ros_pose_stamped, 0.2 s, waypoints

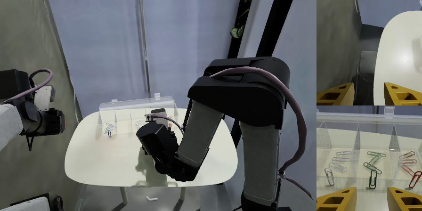R 293 -14 44, 92 9 -37, 11 -99 4, 27. L 272 284 122, 66 5 -75, 7 -100 0, 27. Camera -186 10 566, 76 -5 -65, -7 -100 0
right_pose: {position: {x: 0.2931, y: -0.0136, z: 0.0436}, orientation: {x: -0.826, y: -0.057, z: -0.561, w: 0.013}}
right_gripper: {position: 0.0271}
left_pose: {position: {x: 0.2724, y: 0.2837, z: 0.1220}, orientation: {x: -0.934, y: -0.034, z: -0.355, w: 0.014}}
left_gripper: {position: 0.0271}

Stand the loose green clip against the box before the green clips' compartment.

right_pose: {position: {x: 0.2742, y: -0.0188, z: 0.0788}, orientation: {x: -0.819, y: -0.033, z: -0.573, w: 0.020}}
right_gripper: {position: 0.0278}
left_pose: {position: {x: 0.2724, y: 0.2837, z: 0.1220}, orientation: {x: -0.935, y: -0.033, z: -0.354, w: 0.013}}
left_gripper: {position: 0.0279}
